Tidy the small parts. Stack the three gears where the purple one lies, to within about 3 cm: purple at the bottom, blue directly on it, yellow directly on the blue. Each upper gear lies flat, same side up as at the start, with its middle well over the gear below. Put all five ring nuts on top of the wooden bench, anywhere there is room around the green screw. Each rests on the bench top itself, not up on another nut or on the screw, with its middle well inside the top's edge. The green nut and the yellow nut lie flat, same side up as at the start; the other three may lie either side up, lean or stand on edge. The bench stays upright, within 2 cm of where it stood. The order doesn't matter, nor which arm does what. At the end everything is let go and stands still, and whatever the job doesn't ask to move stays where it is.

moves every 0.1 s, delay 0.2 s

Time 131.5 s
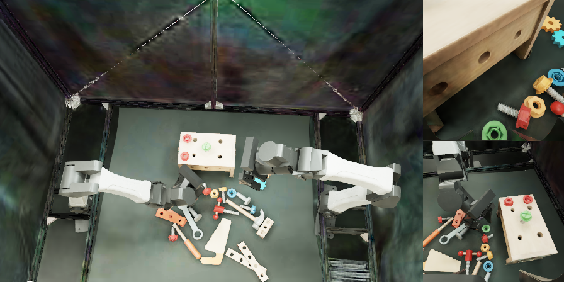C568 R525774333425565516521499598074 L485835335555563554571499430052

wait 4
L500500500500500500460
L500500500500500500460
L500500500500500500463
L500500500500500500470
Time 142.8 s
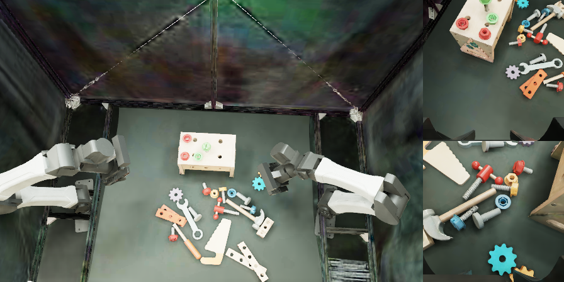C568 R551825337441579483464493593067 L427784336557580518532499405048

R486520509499500498500
R492522505498500495500
R497522501496500494500
R500517499497500494500
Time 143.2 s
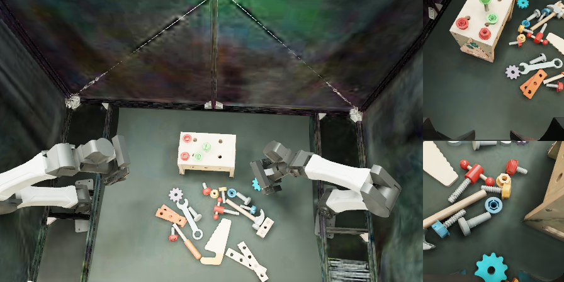C568 R546832340442579482464494593075 L427784336557580518532499405048

R501513498497500495500
R501507499499500497500
R499502500
R498499501
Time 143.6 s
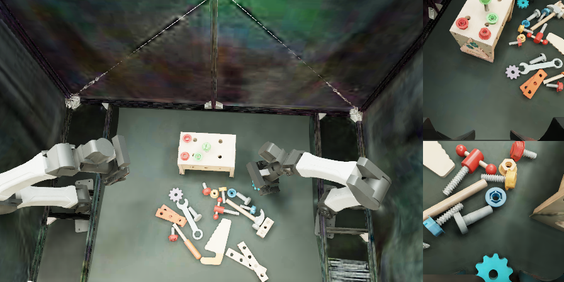C568 R547838339447582479464501593075 L427784336557580518532499405048

R498499501
R498499501
R498499501
R499499501
R499499502
R499499502
R499499502
R499499502501501500460
R499499502501501500460
R499499501500500500460
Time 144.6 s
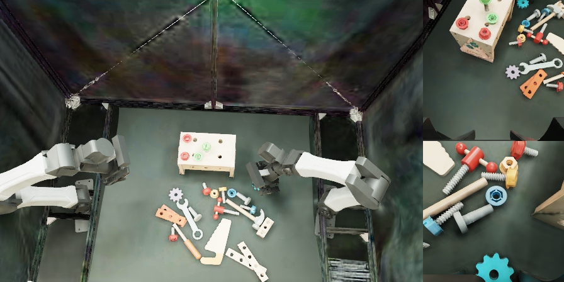C568 R547838340447582479464500593059 L427784336557580518532499405048

R499499500500500500460
R499499500500500500460
R499499500500500500460
R496489502503500504490
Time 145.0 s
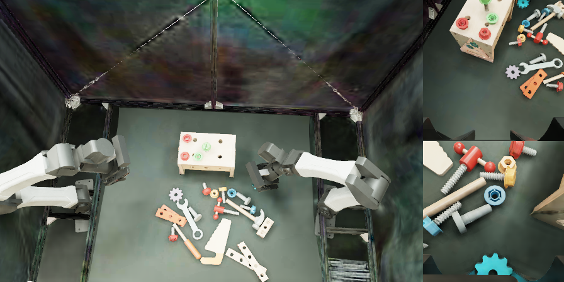C568 R547838340447582480464500593049 L427784336557580518532499405048

R493479504505500508490
R490463506509500514490
R488452506511499518490
R491463504508499514490
R495480501504499507490
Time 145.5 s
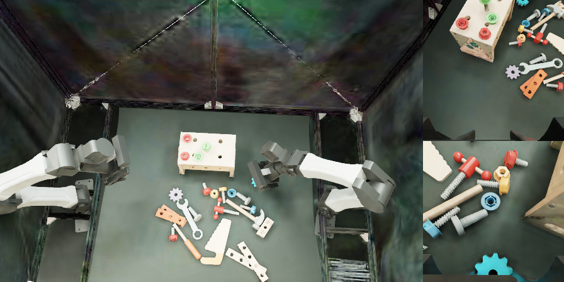C568 R544829342439578486465489593049 L427784336557580518532499405048

R498492499501499503490
R498494499
R498494499
R498494499
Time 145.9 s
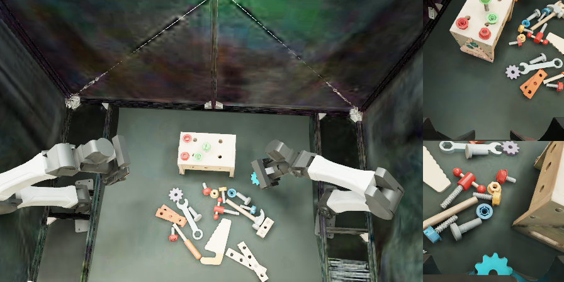C568 R544826342435575489466485593049 L427784336557580518532499405048

R498494499
R498495499
R499497499
R499498499
R499498499
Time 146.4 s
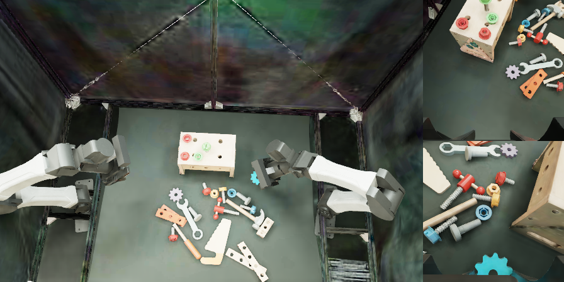C568 R543825342434575489466483593049 L427784336556580518532499405048

R499499499
hold
hold
hold
hold
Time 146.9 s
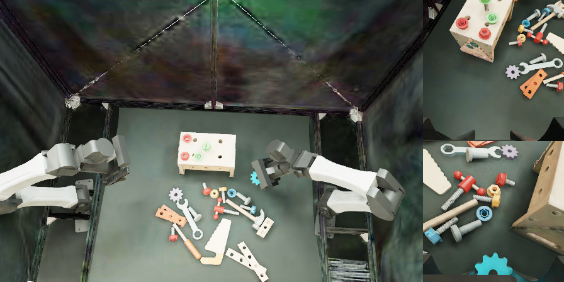C568 R543825342434574488466484592049 L427784336556580518532499405048

hold
R490494497498502499490
R481488493496504499490
R472483488495508497490
R472486486493513495490
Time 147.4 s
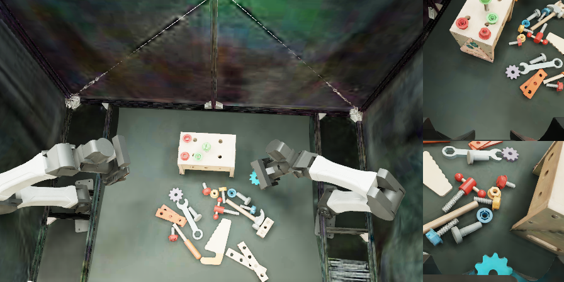C568 R540821341432573487464483592049 L427784336556580518532499405048

R479493489494514494490
R479495491494517493490
R475496491494518492490
R470495490494519492490
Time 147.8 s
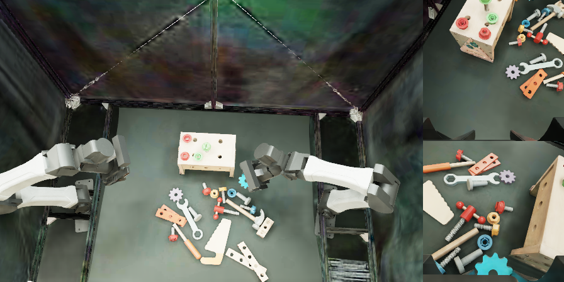C568 R530815335432573488470488594049 L427784336556580518532499405048

R467496491495521492490
R466499493495522492490
R466501494495522492490
R465504496495521492490
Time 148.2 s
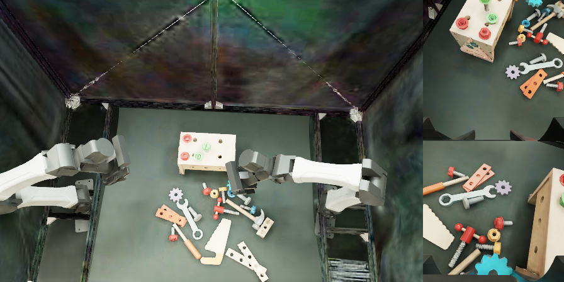C568 R518810330435575492481494598049 L427784336556580518532499405048

R463507497495521493490
R462509497496520493490
R462513498497519493490
R460515500498518494490
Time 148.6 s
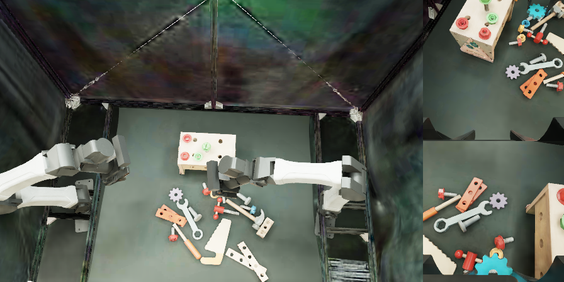C568 R505808327438578498496500600049 L427784336556580518532499405048

R461517501499516495490
R462521502500513496490
R462524503500510496490
R464526503500508496490
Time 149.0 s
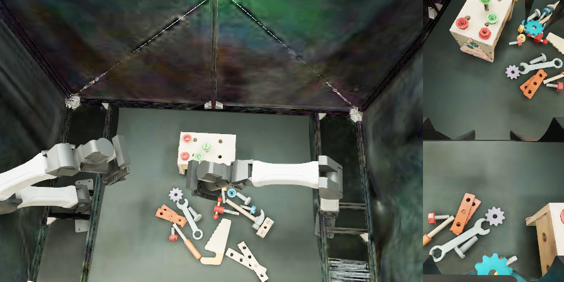C568 R491810326440580503508502600049 L427784336556580518532499405048

R465530504500507496490
R466533505501505496490
R468534505501504496490
R473537505501504496490
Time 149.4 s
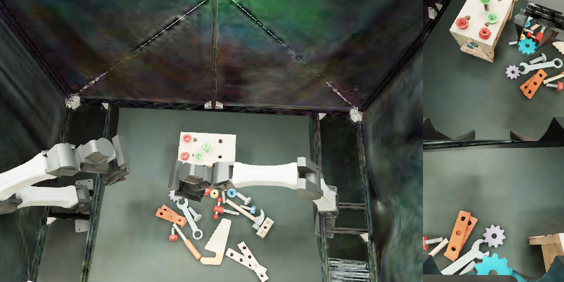C568 R477814327440580506512502599049 L427784336556580518532499405048

R478538505501504496490
R482536505500504496490
R489529504500503497490
R494528503500503497490
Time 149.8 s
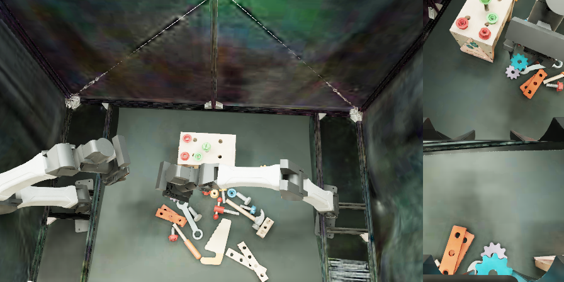C568 R468821328441581506512501599049 L427784336556580518532499405048

R496527503500503497490
R496529503500503497490
R497531503500503497490
R499528503500503497490
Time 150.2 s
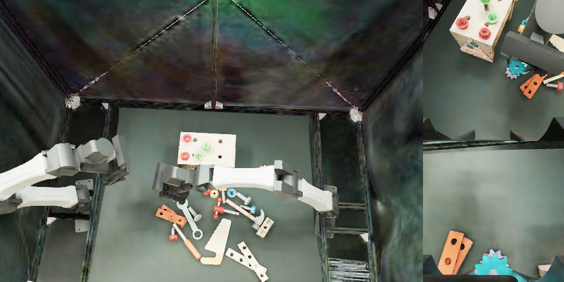C568 R467825328441581506512501599049 L427784336556580518532499405048

R501527503500503496490
R504530503500503495490
R504533503500503495490
R505535503500503495490
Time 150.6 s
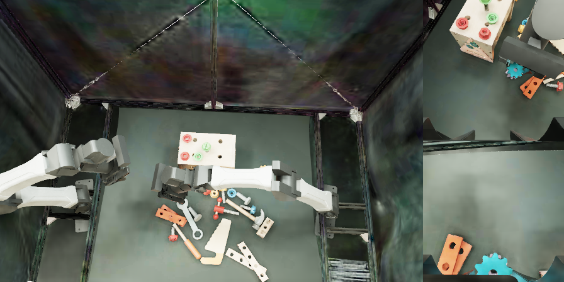C568 R465826329440580506512502599049 L427784336556580518532499405048

R507536502500503494490
R510536502500503493490
R511535502500503492490
R510534502500503492490
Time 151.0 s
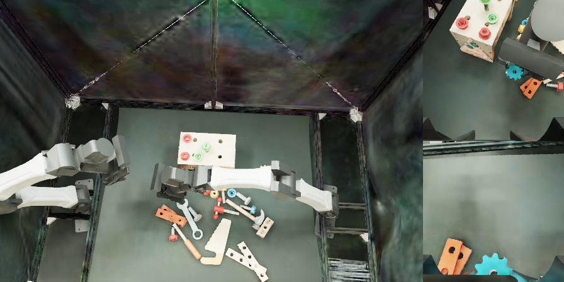C568 R463826329438578506512502599049 L427784336556580518532499405048

R510533502500503493490
R510533502500503493490
R509528502500503493490
R506517502500503496518
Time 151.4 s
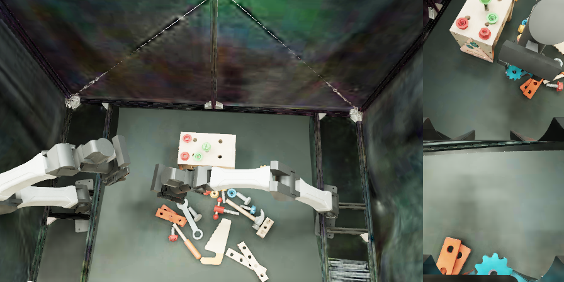C568 R465830329440580507513501599049 L427784336556580518532499405048

R503505501500502499518
R500497501500501500517
R498495500
R498494500
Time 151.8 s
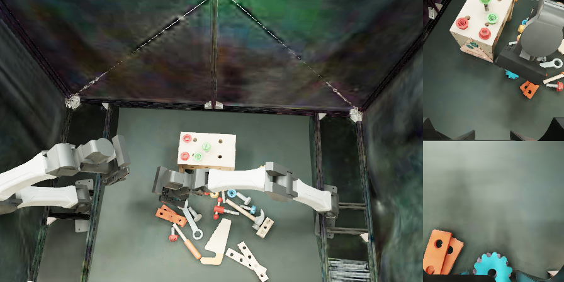C568 R467836329445583508515501599067 L427784336557580518532499405048

R498494500
R498494500
R498494500
R497494500
R497494500
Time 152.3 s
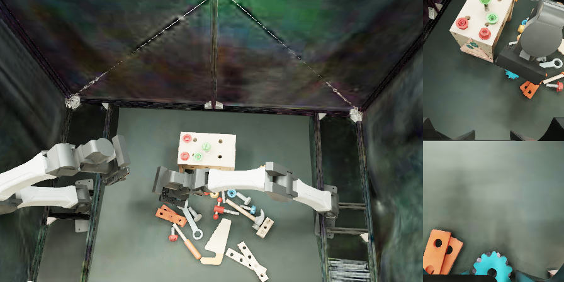C568 R467836329445583508515501599065 L427784336557580518532499405048

R497494500
R497495500
R498496500
R499497500
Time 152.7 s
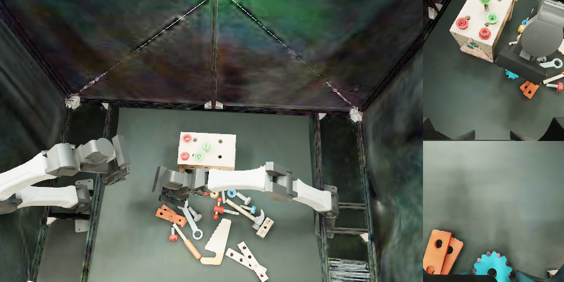C568 R467835329444583508515501599065 L427784336557580518532499405048

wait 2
R499491500500500502500
R498483500500500504500
R497472500501500506500
R496462500501500508500
R500455500501500508500
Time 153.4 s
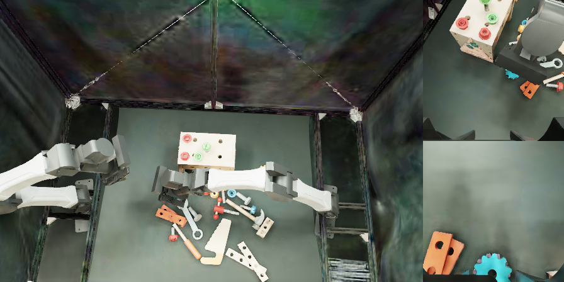C568 R466834329444582508515501599065 L427784336557580518532499405048

R505455500501500506500
R519462499500499500500
R531470498500498496500
R538478499499497493500
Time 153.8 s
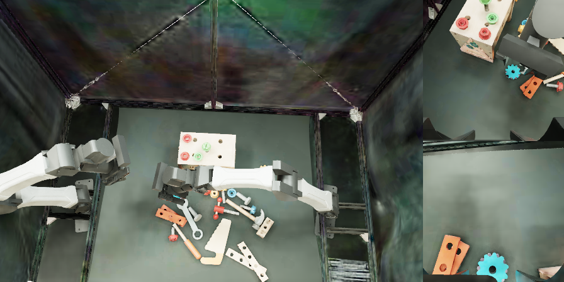C568 R468823329441580508515501599065 L427784336557580518532499405048

R544485500499496491500
R542492500499495490500
R543499500499495489500
R545503502498495488500
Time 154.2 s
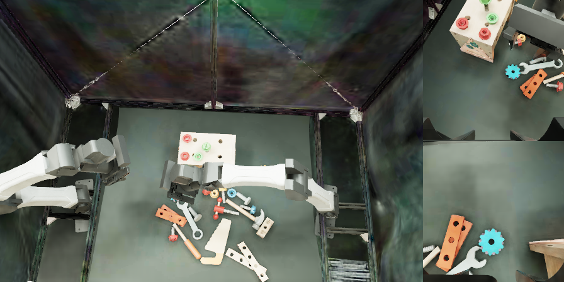C568 R480817328448585507514500599065 L427784336557580518532499405048

R545504502498495488500
R543505503498495489500
R540505502499495490500
R537506502499495491500
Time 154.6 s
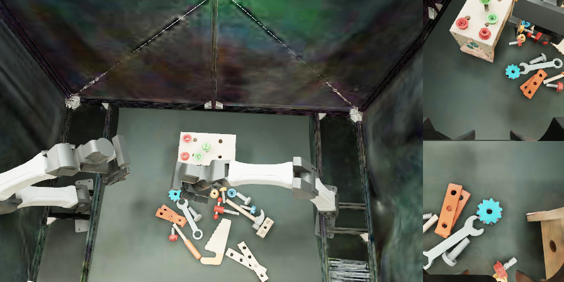C568 R493818328460592505511500599065 L427784336557580518532499405048

R526504501499496494500
R522505502498496496500
R521505502498497496500
R522506501498497496500
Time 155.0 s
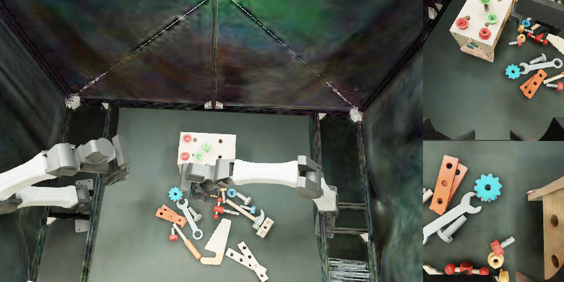C568 R501820329468595503508499600065 L427784336557580518532499405048

R519505501499498497500
R517504500499498498500
R514505501
R511506502499498499500
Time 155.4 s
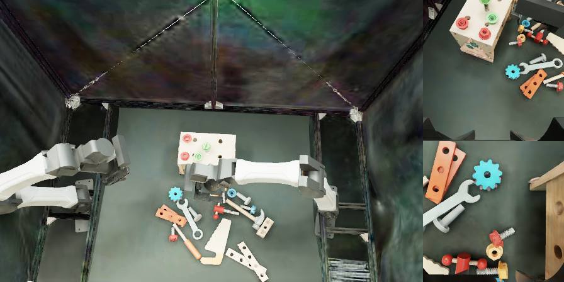C568 R505822329471596503507499600065 L427784336557580518532499405048

R510507502
R509507502
R508506501
R507502501
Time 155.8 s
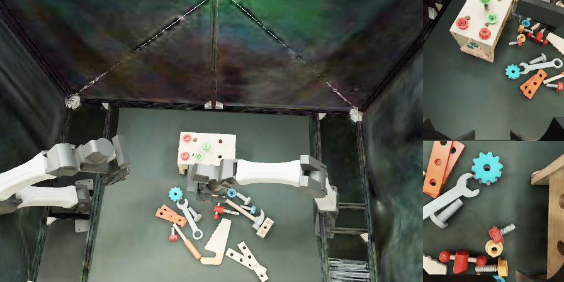C568 R507824329472596503506499600065 L427784336557580518532499405048

R506501501
R506500501
R506500501
R506500501
R505500500
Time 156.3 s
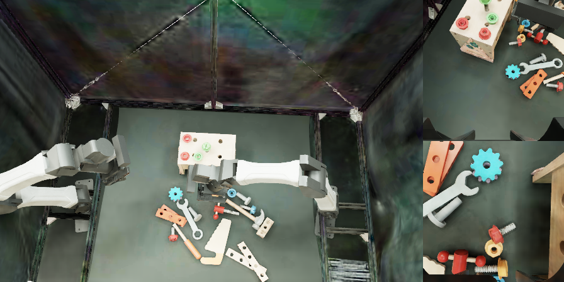C568 R507824329473596502506499600065 L427784336557580518532499405048

R503500499
hold
hold
hold
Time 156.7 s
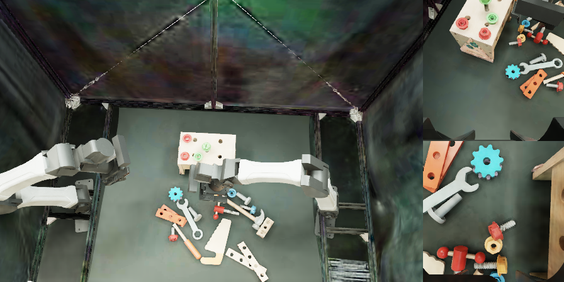C568 R509824329472596501505500600065 L427784336557580518532499405048

hold
R494506501500500500482
R489512502500500501482
R486520503500500500493
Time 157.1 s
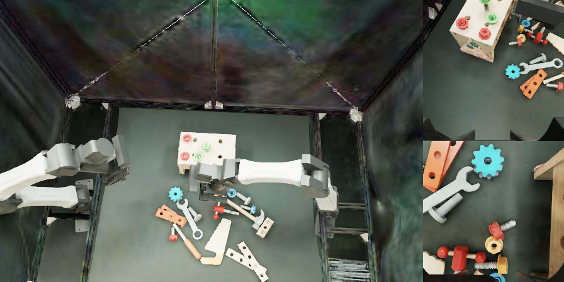C568 R508824329472596501505500600055 L427784336557580518532499405048

R487529503500500498508
R492536502499500495500
R496537501499500493500
R500532501499500493500
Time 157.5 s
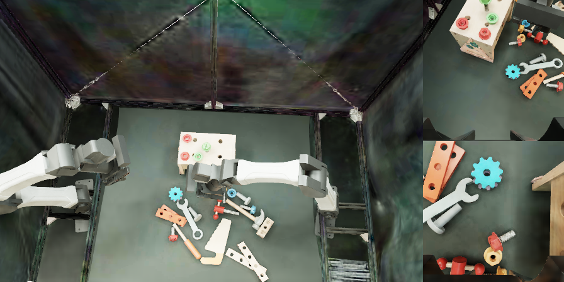C568 R504828330468595502504500600047 L427784336557580518532499405048

R501528500499501493500
R501522500499501495500
R501518501499501495500
R500515501499501496500
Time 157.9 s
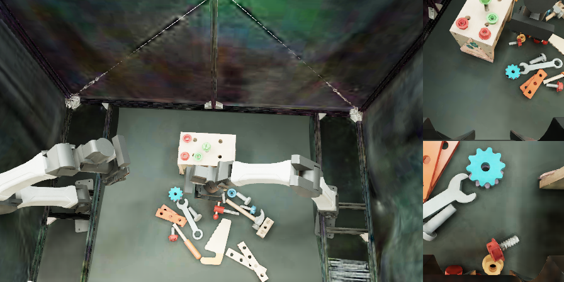C568 R504833330471596501504500600047 L427784336557580518532499405048

R501515500499501496500
R501515500499500496500
R501515500500500496500
R500513500500500497500
R499506500
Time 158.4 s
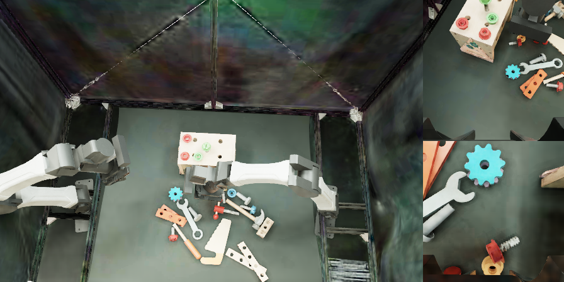C568 R504835330473596501505501600047 L427784336557580518532499405048

R497500500500500500460
R497498501500500501460
R497497501500500501468
R498498501500500501473
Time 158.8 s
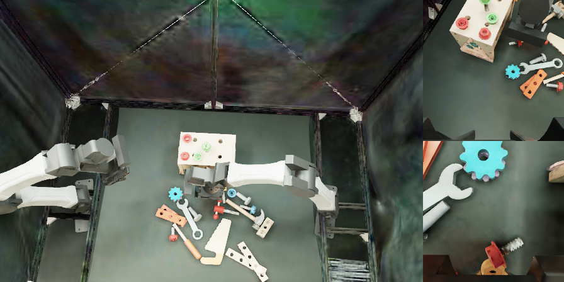C568 R505837330475597500505501600028 L427784336557580518532499405048

R498498500500500501473
R499498500500500500473
R496488501501500503490
R495479501501500506490
